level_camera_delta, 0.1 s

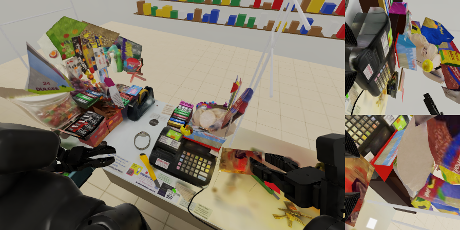R 259 427 242, -23 57 79, 96 2 27, 47. L -244 568 346, 99 4 14, 14 -8 -99, 32. Camera 691, 0 70 71, 100 0 0

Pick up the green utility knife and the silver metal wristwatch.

R500500500500500500499 L520503507499494504499
